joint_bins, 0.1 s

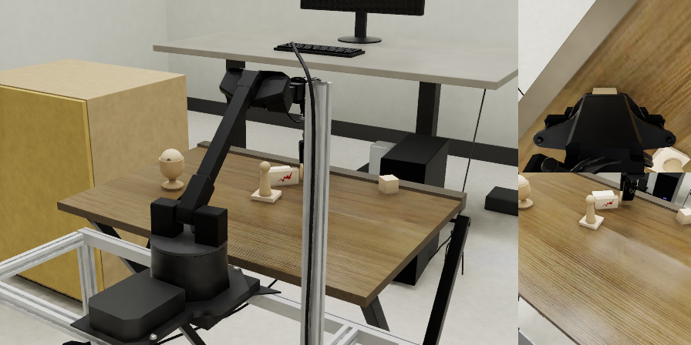R joints 10 53 -48 -3 82 59, 475 80 30, 1 0 -100, -75 -66 0, 27. Camera -605 -507 449, 79 52 -33, 55 -84 0

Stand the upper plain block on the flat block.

128 127 119 128 140 127 83
